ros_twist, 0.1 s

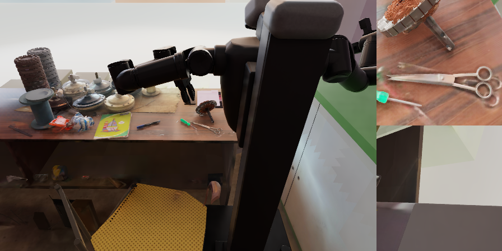R 593 -541 321, 70 42 -57, 50 -87 -3, 92. L 349 266 143, 8 -32 -95, -88 42 -21, 34. Camera -826 238 800, 82 3 -57, 4 -100 0

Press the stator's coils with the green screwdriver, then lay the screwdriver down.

right_twist: {linear: {x: 0.000, y: 0.000, z: 0.000}, angular: {x: 0.00, y: 0.00, z: 0.00}}
right_gripper: {position: 0.092}
left_twist: {linear: {x: -0.014, y: 0.025, z: -0.044}, angular: {x: 0.17, y: 0.16, z: -0.31}}
left_gripper: {position: 0.034}
